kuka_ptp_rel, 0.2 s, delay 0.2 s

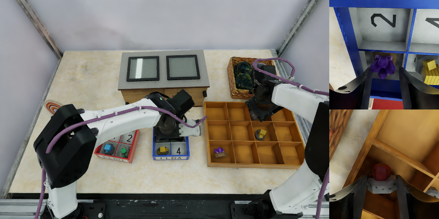R joints -2 103 64 -31 27 56, 369 -370 32, 27 -46 -85, -88 -47 -3, 42. L joints -49 117 84 -47 -1 40, 273 19 32, 12 -14 -98, -99 -1 -12, 40. Camera -5 -5 709, 50 2 -87, 0 -100 -2

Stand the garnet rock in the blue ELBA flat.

R: PTP_REL {A1 0.14, A2 -0.53, A3 1.75, A4 -1.83, A5 0.12, A6 0.12}
R: GRIP(31.0)
L: PTP_REL {A1 0.21, A2 -0.43, A3 2.26, A4 -1.44, A5 0.22, A6 -0.20}
